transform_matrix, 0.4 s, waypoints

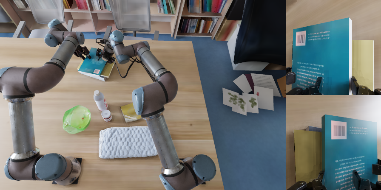R 744 233 107, 13 48 -87, 23 84 49, 56. L 775 357 100, -13 -48 -87, 22 84 -49, 55. Camera -88 -49 1037, 50 -2 -86, 0 -100 2
right matrix: -0.965 0.228 0.130 0.744 0.263 0.839 0.476 0.233 0.000 0.493 -0.870 0.107; gripper: 0.056
left matrix: -0.966 0.223 -0.133 0.775 0.259 0.841 -0.475 0.357 0.006 -0.494 -0.870 0.100; gripper: 0.055

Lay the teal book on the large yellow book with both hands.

right matrix: -0.966 0.223 0.128 0.749 0.257 0.836 0.484 0.234 0.001 0.501 -0.865 0.102; gripper: 0.055
left matrix: -0.965 0.225 -0.138 0.781 0.264 0.835 -0.483 0.346 0.007 -0.503 -0.864 0.095
